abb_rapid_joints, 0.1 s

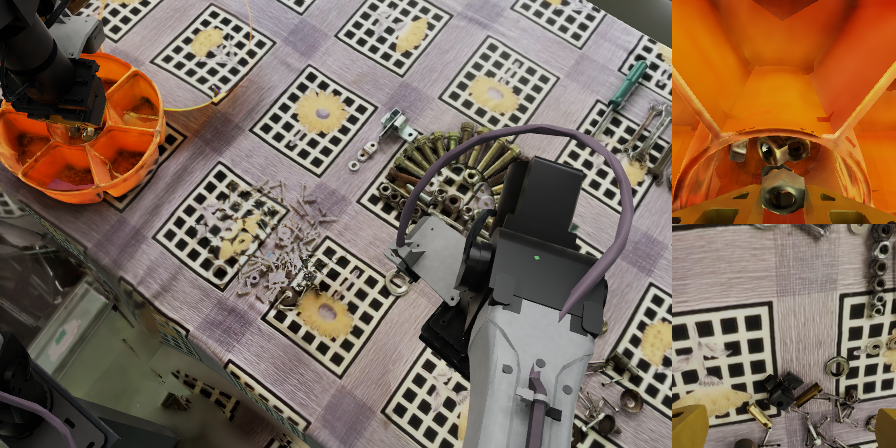R joints 19 105 87 -61 1 -68, 367 -106 119, 18 6 -98, 98 -6 18, 69. L joints 32 104 76 -60 1 0, 287 410 70, 3 1 -100, 53 -85 1, 17. Camera 154 -91 749, 29 23 -93, 61 -79 0
T_ROB_R: MoveAbsJ [18.8,105.5,87.1,-61.0,0.6,-67.7], vmax, fine, tool0;
T_ROB_R: g_MoveTo 69.4;
T_ROB_L: MoveAbsJ [31.9,104.4,75.9,-59.6,0.9,0.2], vmax, fine, tool0;
T_ROB_L: g_MoveTo 16.6;

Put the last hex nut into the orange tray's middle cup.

T_ROB_R: g_MoveTo 70.2;
T_ROB_L: MoveAbsJ [32.0,105.8,75.7,-59.7,0.9,0.3], vmax, fine, tool0;
T_ROB_L: g_MoveTo 10.7;
